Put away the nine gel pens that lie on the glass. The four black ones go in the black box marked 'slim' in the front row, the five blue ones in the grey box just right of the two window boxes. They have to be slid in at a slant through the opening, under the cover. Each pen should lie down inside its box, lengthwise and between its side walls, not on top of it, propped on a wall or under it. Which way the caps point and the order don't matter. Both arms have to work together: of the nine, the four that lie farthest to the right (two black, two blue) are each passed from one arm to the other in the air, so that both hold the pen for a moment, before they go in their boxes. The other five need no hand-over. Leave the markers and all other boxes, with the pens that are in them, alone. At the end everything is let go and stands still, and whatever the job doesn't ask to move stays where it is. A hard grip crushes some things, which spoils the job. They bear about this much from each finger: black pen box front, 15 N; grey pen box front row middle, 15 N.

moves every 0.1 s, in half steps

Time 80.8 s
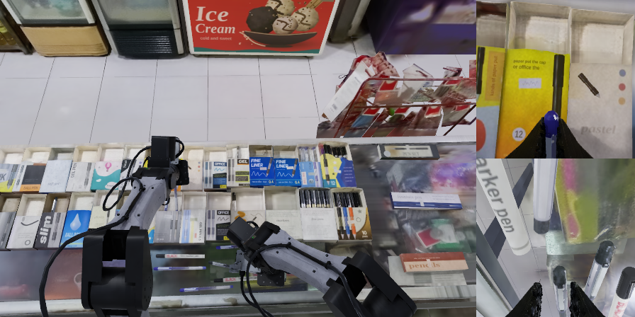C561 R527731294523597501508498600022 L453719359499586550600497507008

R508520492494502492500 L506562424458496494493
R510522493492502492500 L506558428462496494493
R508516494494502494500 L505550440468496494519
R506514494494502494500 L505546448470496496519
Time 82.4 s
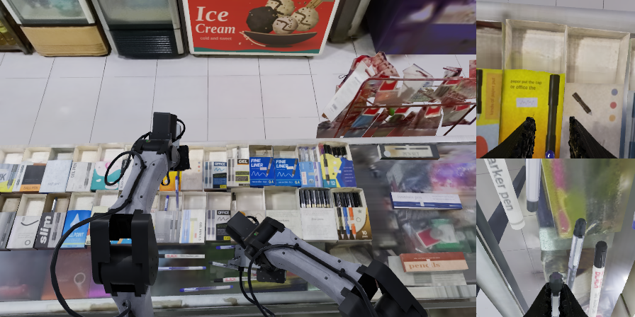C561 R526723296521598505507494600008 L453716366500592540600497508026

R502448492 L496548462478494505500
R500450494 L496548462478494505500
R498450494500502506493 L496548462478494505500
R498452496500502506493 L496548462478494505500
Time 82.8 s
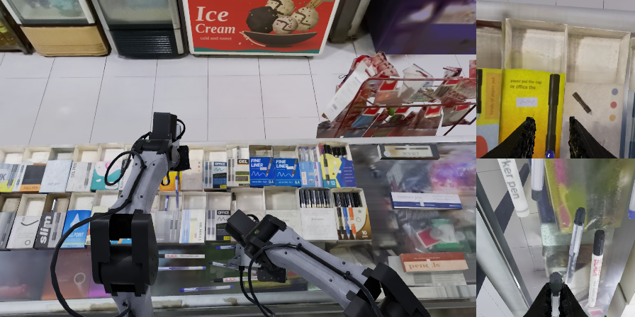C561 R527719296522597504507494600008 L453716366500592539600497508026

R498452496500504506493 L496550462476494505500
R498454496500504506493 L498546464478494505500
R498462496 L498532472484496503500
R498466496 L497516480490498503500
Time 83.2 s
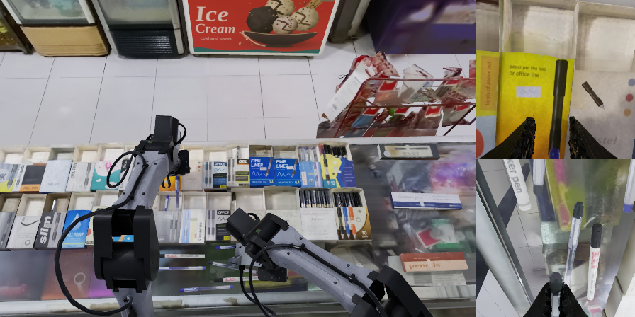C561 R527717296522598504507494600008 L452721364498594533599499510026

R498470496 L499512484492498504500
R496470498 L499512484492498504500
R496470498500502506493 L499512484492498502500
R496470498500502506493 L499512484492498502500
R496470498500502506493 L501512484492498502500
R496472498500502506493 L501512484492498502500
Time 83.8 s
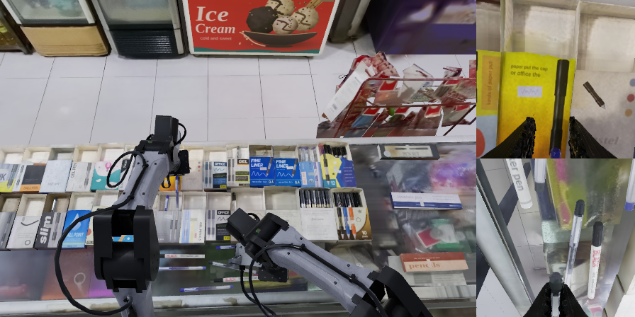C561 R527717296522597504507494600008 L452721364497594533599499510026

R496472498500502506493 L501510484492498502500
R496476498500502506493 L501510484492498502500
R496482496 L499510484492500502500
R496482496 L499512484492500502500
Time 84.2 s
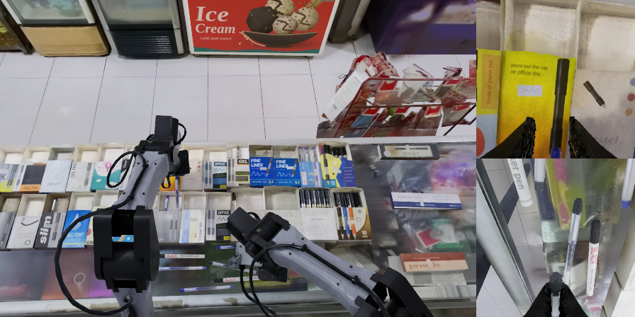C561 R527715296522598504507494600008 L452721363497594533599499510026

R496482496 L501510486494500502500
R496482498 L501510486494500502500
R496482498 L501510486494500502500
R496482498 L501510486492500502500
R496484498 L501510484492500502500
R496484498 L501510486494500502500
R496486498 L501510486494500502500
R496488496 L501510486494500502500
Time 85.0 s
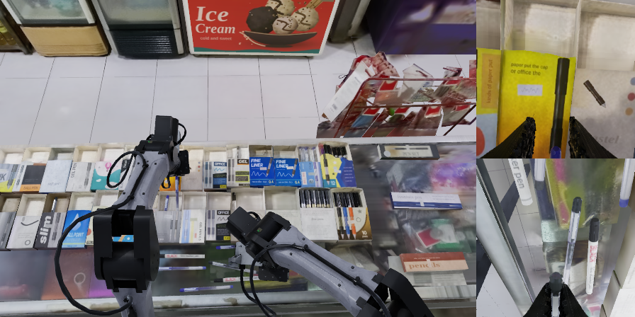C561 R527714296521598505507494600008 L452721363497594533599499510026

R496488498 L501510486494500502500
R496488498 L501510486494500502500
R496490498 L501510486494500502500
R496490498 L501510486494500502500
R496490496 L501510486494500502500
R496490496 L501510488494500502500
R496490498 L501510490
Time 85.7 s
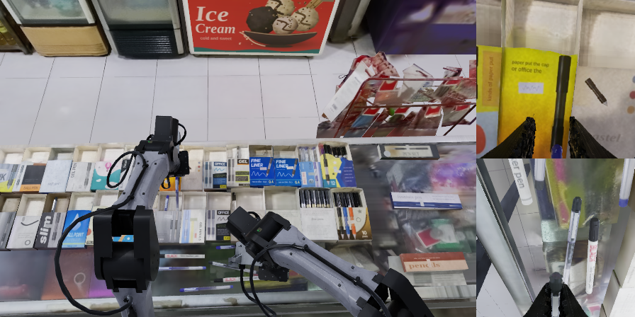C561 R527714296521598505507494600008 L452721363497595532599500511026

R498490498 L501508490
R498490498 L501508490
R496490498 L500508492
R496490496 L502508492
R496490496 L500504502502500502500
R496490498 L499500510506500502500
R498490498 L499498516508500502500
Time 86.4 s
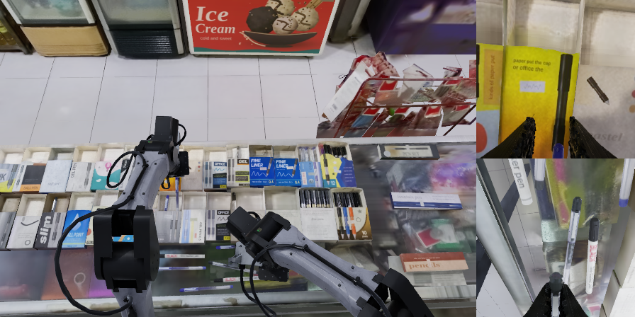C561 R527714296521598505507494600008 L452721362496595532599500511026

R498490498 L499496522510500503500
R496490496 L501496524512500503500
R496490498 L501496522510500501500
R496490498 L503498518508500500500
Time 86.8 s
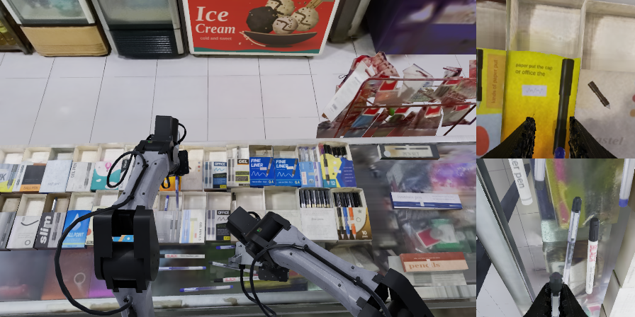C561 R527714296521598505507494600008 L451721363496594533599501511026

R496490498 L503502510504500500500
R496490498 L504504504502500500500
R496490498 L504506500500500500500
R498492498 L504506500
R498494498 L504506500
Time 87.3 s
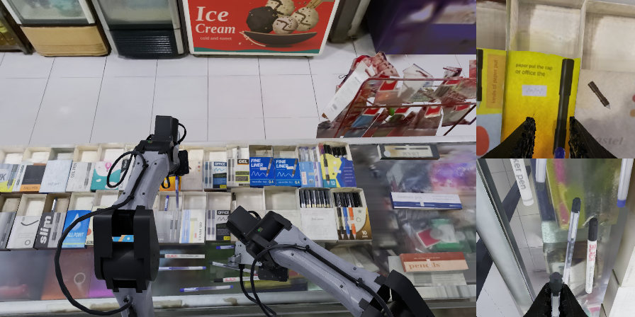C561 R526713296520598505507494600008 L451721363496594533599501511026

L504506500
L504506500
L504506500
L504506500
L504506500
L504506500
L504506500
